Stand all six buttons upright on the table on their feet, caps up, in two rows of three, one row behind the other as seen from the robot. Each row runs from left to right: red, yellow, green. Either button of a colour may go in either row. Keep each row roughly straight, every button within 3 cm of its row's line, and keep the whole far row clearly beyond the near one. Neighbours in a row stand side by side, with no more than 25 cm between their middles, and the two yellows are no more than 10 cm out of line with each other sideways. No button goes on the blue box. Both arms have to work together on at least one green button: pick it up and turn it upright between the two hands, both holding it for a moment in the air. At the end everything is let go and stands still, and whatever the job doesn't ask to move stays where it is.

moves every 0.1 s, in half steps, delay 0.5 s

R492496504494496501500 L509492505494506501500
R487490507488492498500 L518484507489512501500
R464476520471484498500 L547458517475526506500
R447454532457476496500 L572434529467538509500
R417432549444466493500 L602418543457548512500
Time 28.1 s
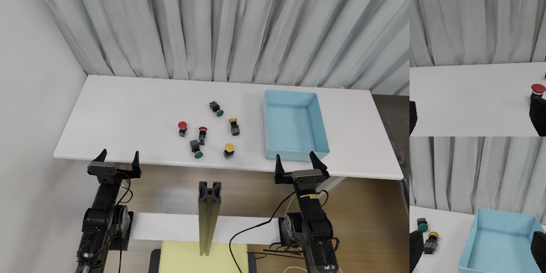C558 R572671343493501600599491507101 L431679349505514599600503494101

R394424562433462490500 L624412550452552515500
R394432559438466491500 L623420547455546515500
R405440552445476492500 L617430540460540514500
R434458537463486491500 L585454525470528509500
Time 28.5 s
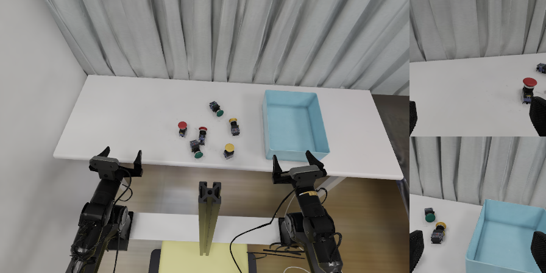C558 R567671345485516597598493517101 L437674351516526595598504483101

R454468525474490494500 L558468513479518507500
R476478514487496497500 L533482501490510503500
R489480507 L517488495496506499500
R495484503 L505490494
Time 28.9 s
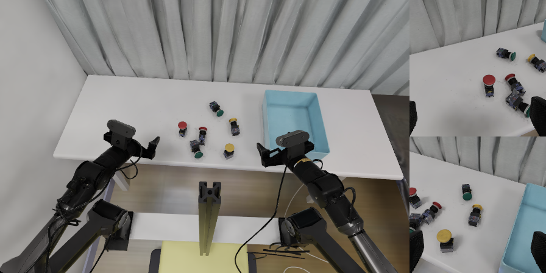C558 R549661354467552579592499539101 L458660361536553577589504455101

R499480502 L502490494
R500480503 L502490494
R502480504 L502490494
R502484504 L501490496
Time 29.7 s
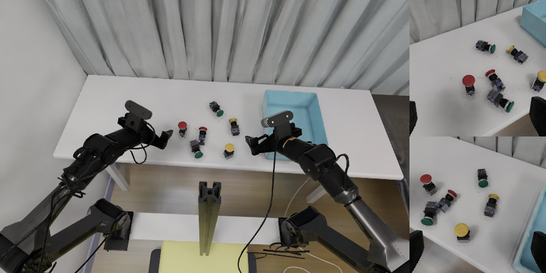C558 R545659357466561572591501542101 L463658362539559571586503450101

hold
L506510502494498501463
L511520506489496501463
L524546512477486500477
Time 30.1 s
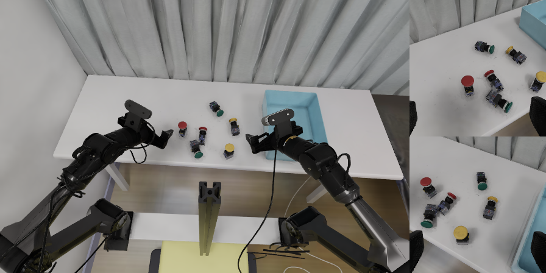C558 R545658357466560572591501542101 L463657362540559570586502449101

L533572519466478501500
L551602523455462502500
L561618523451452504500
L570632518454440507500
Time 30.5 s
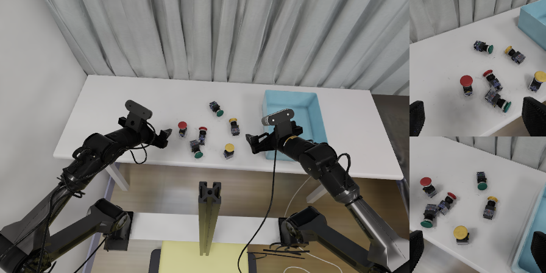C558 R545658357466560572591501542101 L465658361540560569586501449068

L571638513457432509500
L571640508467426512500
L567640505475422516500
L553624501485428516500
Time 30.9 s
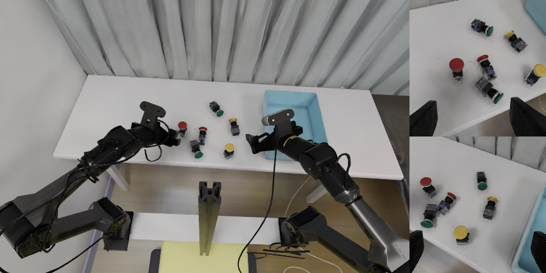C558 R545658357466560572591501542101 L474673364529576558593491464064

L537606499492432517500
L513568500498448516500
L494538501502462517500
L476504501504478514500
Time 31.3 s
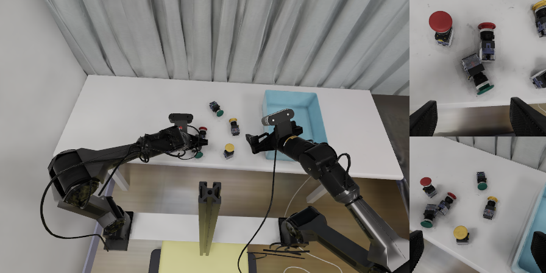C558 R545658357466560572591501542101 L490699366507589545600491502064

L466484504506486512500
L461474504507492513500
L461472504506494515500
L461472504506494515500
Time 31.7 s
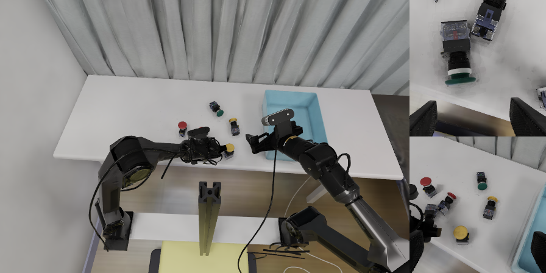C558 R545658357466560572591501542101 L501717365493592538595495530064

L461472504506494515500
L465474503506494512500
L473480502504496508500
L480488499502498507500
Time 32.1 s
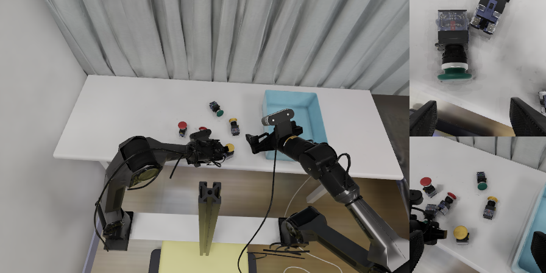C558 R545658357466560572591501542101 L502719365492592538594495534064

L485498496
L490502497
L496502499
hold
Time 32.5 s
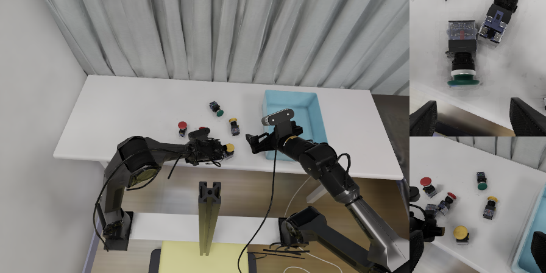C558 R545658357466560572591501542101 L499716366487591540594497535064

hold
hold
L495518506
L492536514
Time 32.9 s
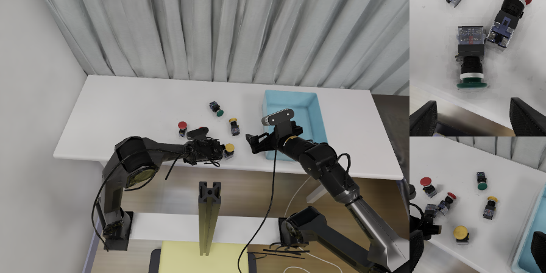C558 R545658357466560572591501542101 L497715366485590540593500536064

L487556523497498500500
L488570528
L489566527
L493554522
L499536514
L501524508
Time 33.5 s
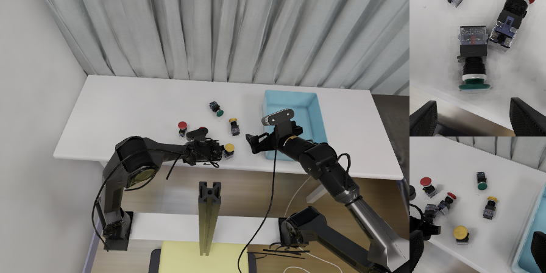C558 R545658357466560572591501542101 L496718366484590541594500535064

L501516506500500497494
L499514504500500497494
L499512504498500499460
L500510503498498499460
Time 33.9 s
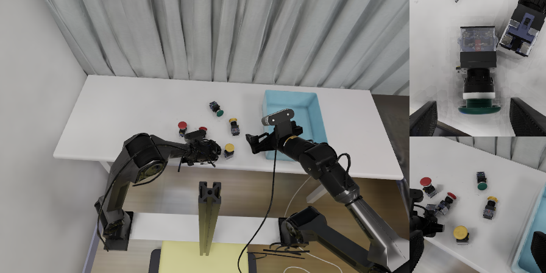C558 R545658357466560572591501542101 L493727370484590540593501536064

L500510503498498499468
L500510503498498499476
L500498503498498499476
L500488503498500499476
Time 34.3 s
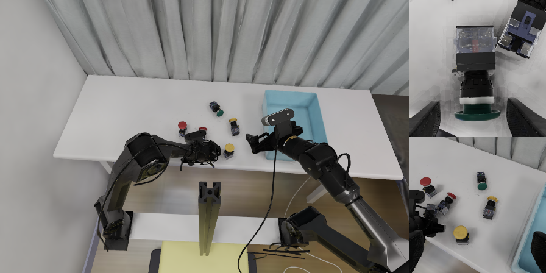C558 R545658357466560572591501542101 L493728371484590540594501535045

L502474504500506503490
L502462504501510506490
L501454506503518512490
L502452507506524515490
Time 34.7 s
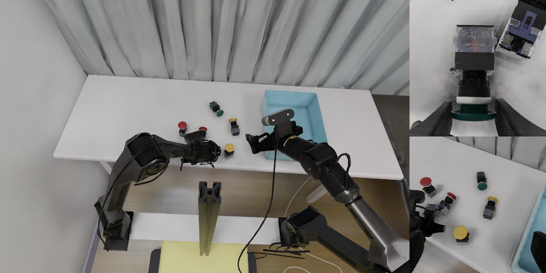C558 R545658357466560572591501542101 L493728371484590540594501535037

L502456507506528518490
L504460508508530519490
L505460509508532522490
L507460511508532522490
L507454513510538526490
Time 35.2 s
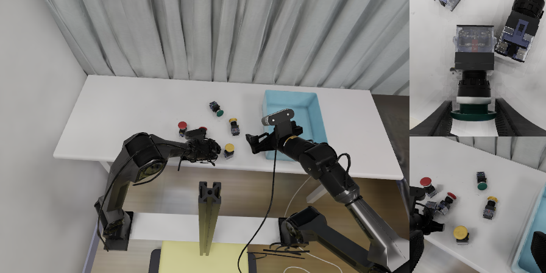C558 R545658357466560572591501542101 L493723372482589542596507527037

L509450515512542530490
L511440519514552540490
L515432522517560549490
L523420529520572562490
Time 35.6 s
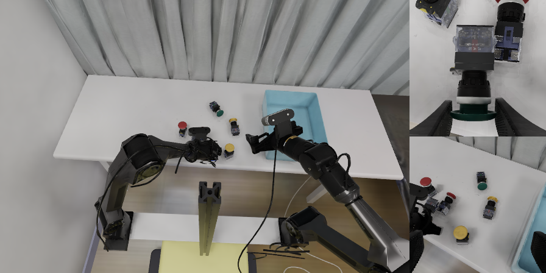C558 R545658357466560572591501542101 L493720372480586546598516513037

L531410532522580572490
L542404534524584578490
L551404536526582582490
L565408534528580586490
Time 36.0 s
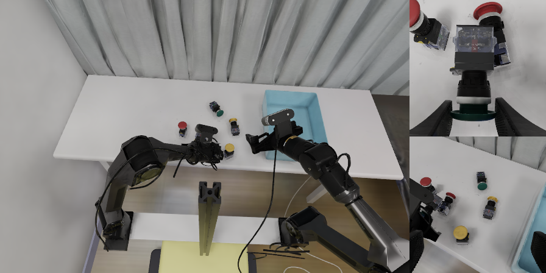C558 R545658357466560572591501542101 L494714374478580556593534488037

L575414531528578589490
L590424526530576591490
L599428520530576591490
L608438509530572588490
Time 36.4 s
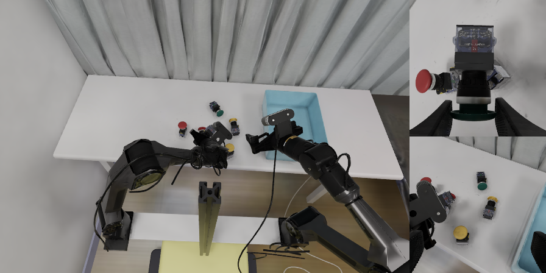C558 R545658357466560572591501542101 L502702379481564574552571453037

L613446503531570586490
L606458492527564578490
L598466486524558576490
L579472484519548569490
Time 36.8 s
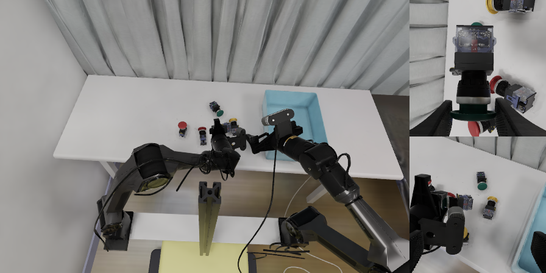C558 R545658357466560572591501542101 L515696383490550586498586449037

L567472484514542565490
L551474484509534559490
L542474485509530553490
L532476485505524548490
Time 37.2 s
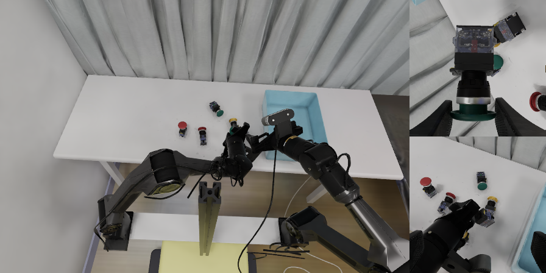C558 R545658357466560572591501542101 L533696381505541591437572471037

L527478486503522544490
L524478486503522538490
L521476486503520535490
L518476487502518532490
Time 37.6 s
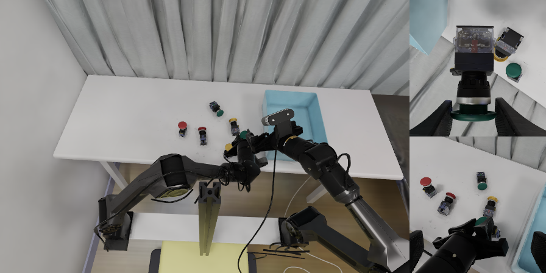C558 R545658357466560572591501542101 L540699379509542590413548487037

L520476488502518530490
L518480487502518527490
L517482488502518527490
L515488491502514520490
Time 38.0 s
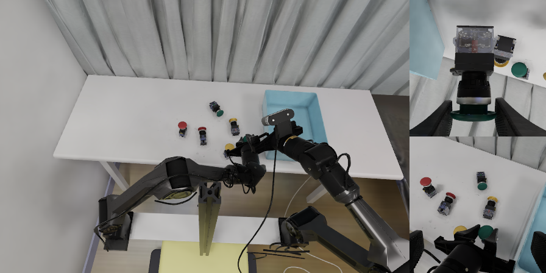C558 R545658357466560572591501542101 L543702377509547588403524497037

L515494494504512514490
L514490496506508505490
L512484497506506499490
L514472498507504495490
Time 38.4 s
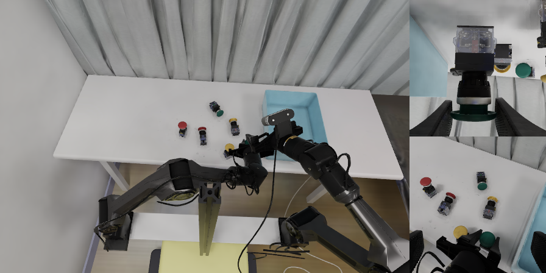C558 R545658357466560572591501542101 L545706374509551586400505507037

L513462500508504493490
L513460500508504493490
L513458500508504493490
L510458500508502493490
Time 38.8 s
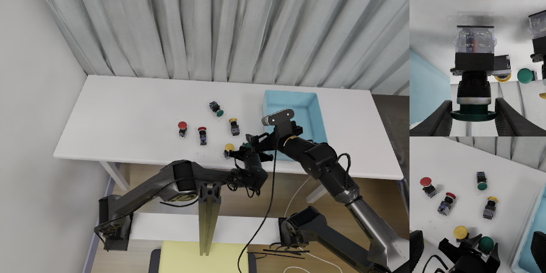C558 R545658357466560572591501542101 L545711373507553584401497510037

L510458500508502493490
L507462501505502494490
L506468502504500495490
L503478502
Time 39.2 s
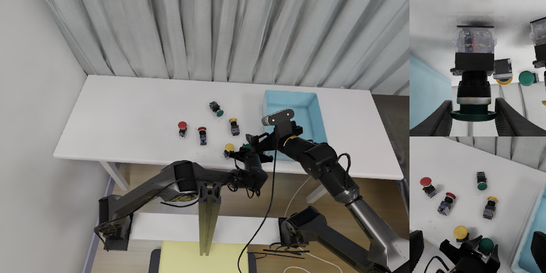C558 R545658357466560572591501542101 L545712373508553584401497511037

L500488503
L499494502
L497496500
hold
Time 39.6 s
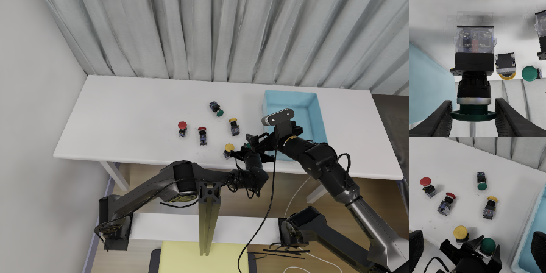C558 R545658357466560572591501542101 L546709373510551585401499512037

hold
hold
hold
L500512500
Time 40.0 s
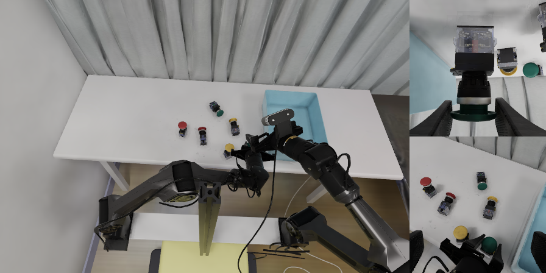C558 R545658357466560572591501542101 L547707373510551586401499512037

L502524501
L502536501
L500550500
L501550498
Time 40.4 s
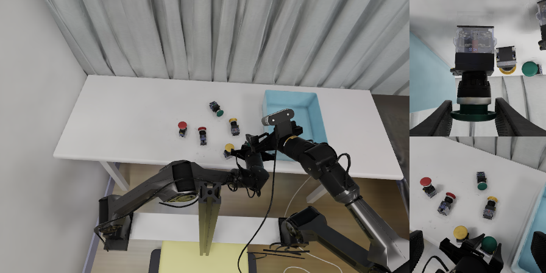C558 R545658357466560572591501542101 L546707373510551586401499512037

L501546498
L502536497497502500509
L501528498
L500522497497502500529
L498520496499502502529
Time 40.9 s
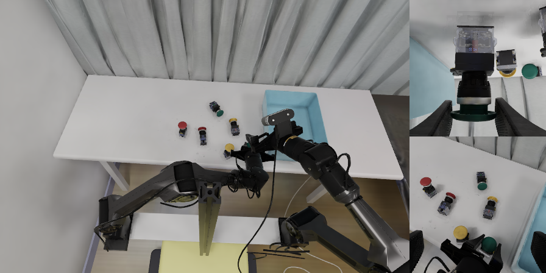C558 R545658357466560572591501542101 L546711374509550586401499511037

L498520496499502502517
L498520496
L497514488
L495510478
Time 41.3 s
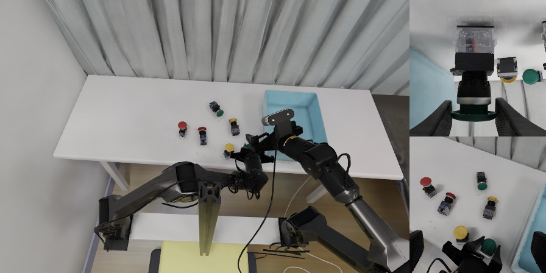C558 R545658357466560572591501542101 L547712374510550586401500511057

L494498472497500498500
L490488471498500493500
L486480486497498488500
L480476499498498486500
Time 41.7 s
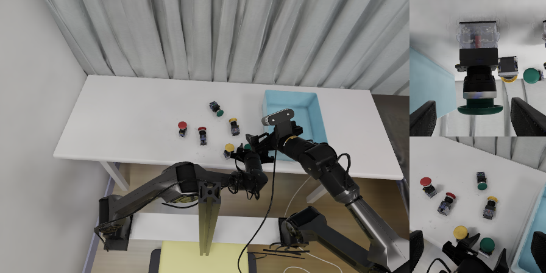C558 R545658357466560572591501542101 L547713374510549587401499512066

L480478512498500483500
L482480519498500480500
L480482525496500476500
L475480531494500475500
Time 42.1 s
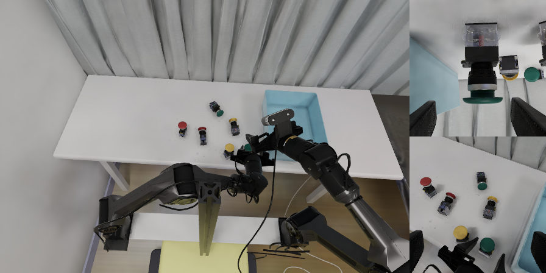C558 R545658357466560572591501542101 L546708369513549586401503513066

L460476537491498467500
L449472541487496462500
L414470549474482446500
L385470554463468434500
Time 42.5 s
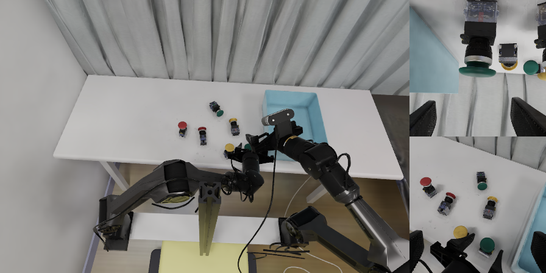C558 R545658357466560572591501542101 L544702371519547586402514514066

L365480551453448427500
L359492541445434425500
L364506522440426424500
L378514502437424424500
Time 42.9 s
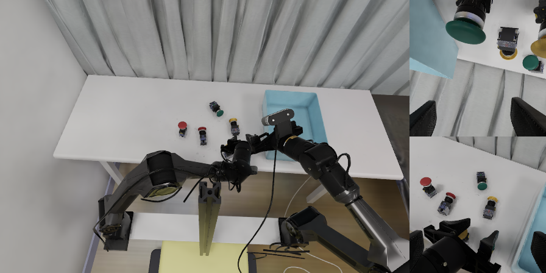C558 R545658357466560572591501542101 L537694377526547585406533510066

L394510485438426420500
L407506472440426419500
R491510508494502501461 L416492458442430413500
R481518518490502500461 L422482448446432408500
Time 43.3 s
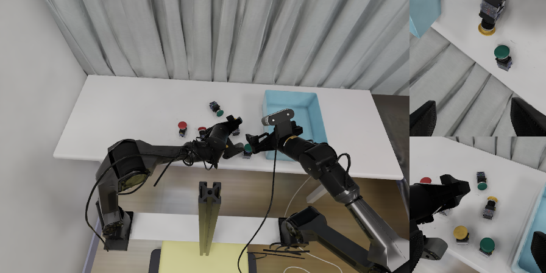C558 R545658357466560572591501542101 L510684386517558580435568465066

R449542538478510498475 L423470439453434401500
R422562556470514496494 L427458434461436398500
R398584567465526495500 L430454434468436395500
R387600571466532491500 L433450436474436392500
